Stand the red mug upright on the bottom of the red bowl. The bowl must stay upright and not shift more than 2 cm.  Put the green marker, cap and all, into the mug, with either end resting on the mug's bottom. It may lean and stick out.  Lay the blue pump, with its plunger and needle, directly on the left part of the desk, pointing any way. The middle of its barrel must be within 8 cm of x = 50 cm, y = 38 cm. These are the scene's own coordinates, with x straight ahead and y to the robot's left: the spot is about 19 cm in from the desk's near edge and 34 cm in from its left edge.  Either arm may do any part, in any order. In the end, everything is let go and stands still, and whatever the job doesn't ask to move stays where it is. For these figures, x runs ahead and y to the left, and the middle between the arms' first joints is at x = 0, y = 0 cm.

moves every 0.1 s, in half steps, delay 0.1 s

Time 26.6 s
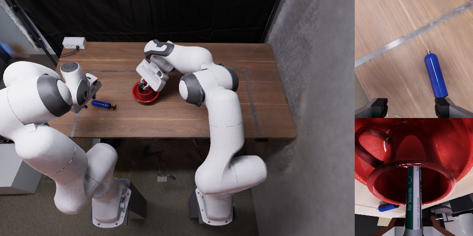C562 R455751433439563451563499422016e530654367 L389745403495600503548500588053e408614319

R502520503
R501518504
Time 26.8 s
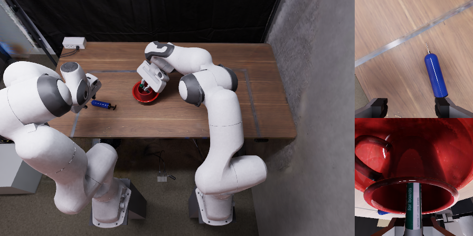C562 R455753433440563451563499422016e530656367 L389745403495600503548500588053e408614319

R501518504
R501512504
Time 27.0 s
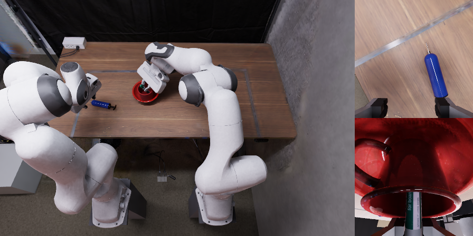C562 R455755433439563451563499422016e530657368 L389745403495600503548500588053e408614319

R501504502
hold
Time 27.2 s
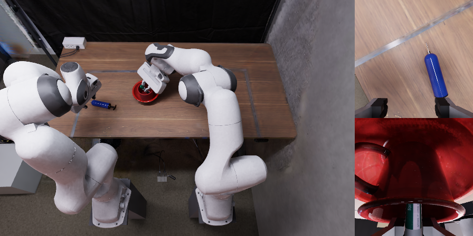C562 R455756433439563451563499422016e530657368 L389745403495600503548500588053e408614319

hold
R501500502502500499518
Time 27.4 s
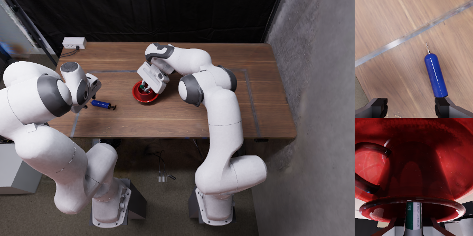C562 R455755433439563451563499422016e530657368 L389745403495600503548500588053e408614319

R501500502502500499518
R500498500500500500516
